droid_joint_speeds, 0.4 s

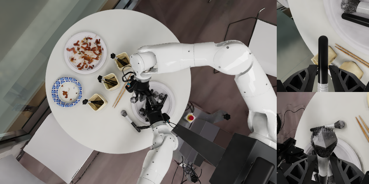R joints 15 -62 -38 -66 82 36 62, 466 -48 192, -22 54 -81, 84 -32 -44, 18. L joints -6 -63 42 -117 26 41 -9, 426 -79 152, 63 -60 -50, 11 70 -70, 17. Camera 457 -30 1112, 3 -5 -100, -87 -49 0

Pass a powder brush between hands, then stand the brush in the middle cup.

[0.00, 0.00, 0.00, 0.00, 0.00, 0.00, 0.01, 1.00, 0.00, -0.01, -0.01, -0.01, 0.00, 0.00, -0.04, 0.42]
